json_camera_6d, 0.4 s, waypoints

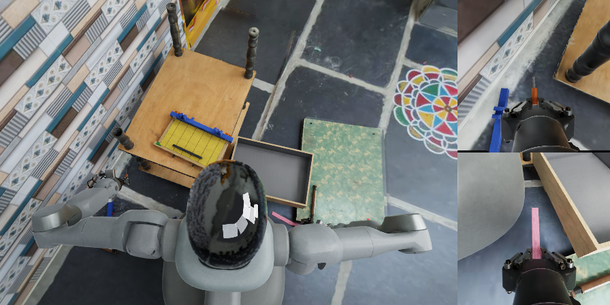R 331 370 1409, -51 5 86, 46 -82 33, 18. L -566 146 1499, -8 -6 100, 99 -10 7, 12. Camera 1533, 2 -36 -93
{"right": {"position": [0.331, 0.370, 1.409], "rotation": [-0.726, -0.564, -0.393, 0.464, -0.824, 0.325], "gripper": 0.018}, "left": {"position": [-0.566, 0.146, 1.499], "rotation": [-0.101, -0.993, -0.063, 0.992, -0.105, 0.072], "gripper": 0.012}}

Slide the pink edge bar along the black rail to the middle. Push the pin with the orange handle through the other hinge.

{"right": {"position": [0.239, 0.253, 1.335], "rotation": [-0.614, -0.603, -0.510, 0.514, -0.795, 0.321], "gripper": 0.000}, "left": {"position": [-0.501, 0.166, 1.409], "rotation": [0.321, -0.944, -0.073, 0.934, 0.329, -0.139], "gripper": 0.000}}
